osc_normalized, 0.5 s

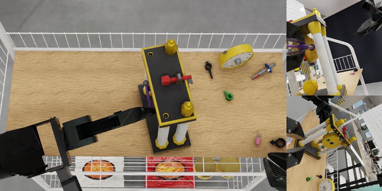R 425 -208 187, 61 74 -28, 63 -67 -39, 15. L 528 22 165, 31 -95 4, 29 5 -96, 13. Camera 238 30 1025, 35 0 -94, 1 -100 0

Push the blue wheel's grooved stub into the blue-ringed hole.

[0.000, 0.000, 0.000, 0.000, 0.000, 0.000, 0.68, 0.015, -0.082, 0.002, 0.000, 0.000, 0.000, 1.00]
